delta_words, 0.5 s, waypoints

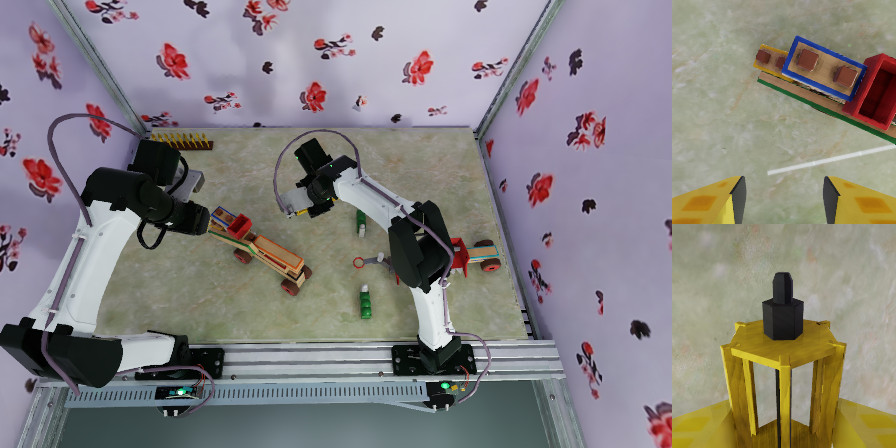R -56 813 518, -32 91 28, -43 -40 81, 44. L -302 683 377, 6 95 29, 98 -1 -19, 40. Camera 912, 2 88 48, 100 -2 0

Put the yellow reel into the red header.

R right 60 up 51 near 11 tipnear 10 cw 25 tipleft 6 close 44 L right 0 tipaway 0 open 1
